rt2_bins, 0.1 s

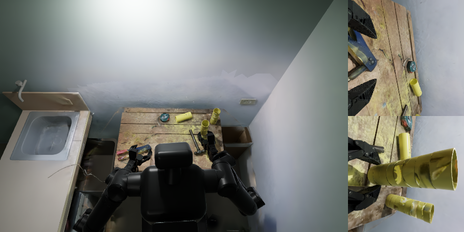R 435 -251 52, 88 8 -47, 11 -99 4, 51. L 344 185 71, 83 -30 -47, -34 -94 0, 94. Camera -161 2 1396, 48 -2 -87, -5 -100 0

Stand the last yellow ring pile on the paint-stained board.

0 128 115 127 129 127 123 130 128 128 128 128 128 128 1
